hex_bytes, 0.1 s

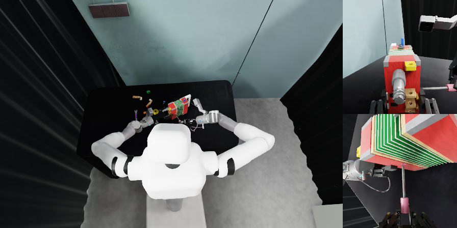R 72 1191 585, -77 62 16, 63 70 34, 14. L -13 1186 671, 89 0 46, 46 0 -89, 60. Camera 1278, 0 88 48, 100 0 0

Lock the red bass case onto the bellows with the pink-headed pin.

81280180F800800800FFF800800800800800800BD9
